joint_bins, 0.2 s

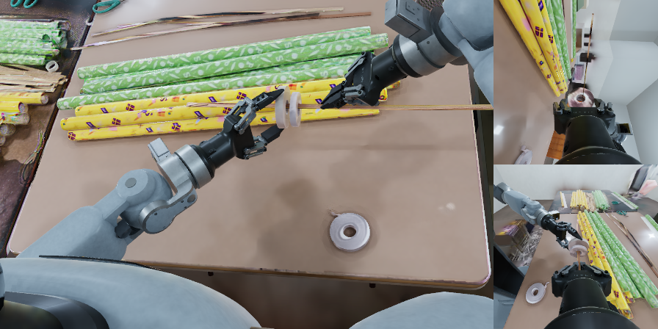R joints -24 46 -15 84 18 -19 -72, 493 -102 160, 3 75 -66, 100 -4 0, 6. L joints 68 -57 5 -103 -123 6 -2, 498 -27 148, 71 -69 -14, 18 -2 98, 75. Camera -4 -202 845, 46 27 -84, 13 -96 -24

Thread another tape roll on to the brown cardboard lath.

128 128 128 128 128 128 128 0 128 128 129 130 130 128 131 254
